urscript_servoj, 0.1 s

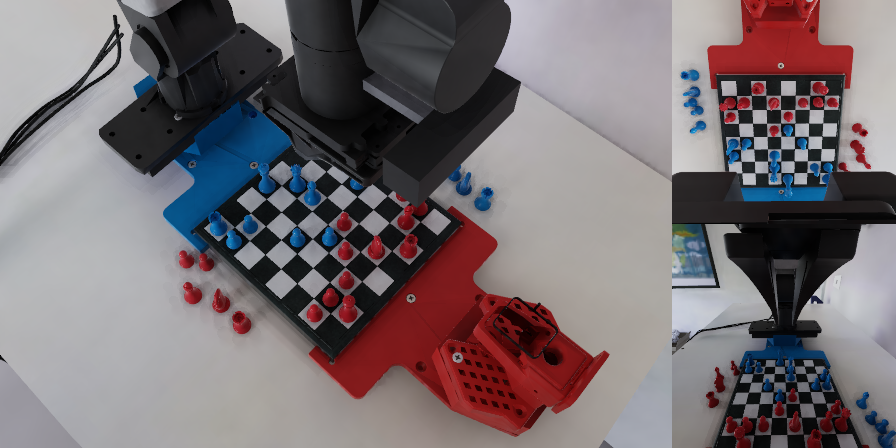R joints -3 73 56 -67 0 -1, 176 -9 153, 11 0 -99, -3 -100 0, 19. Camera 377 -208 560, -30 34 -89, 75 66 0
servoj([-0.0496, 1.2779, 0.9714, -1.1620, -0.0025, -0.0201])
rq_move(189)

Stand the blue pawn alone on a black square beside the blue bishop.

servoj([-0.0413, 1.3105, 0.8927, -1.1658, -0.0037, -0.0196])
rq_move(192)
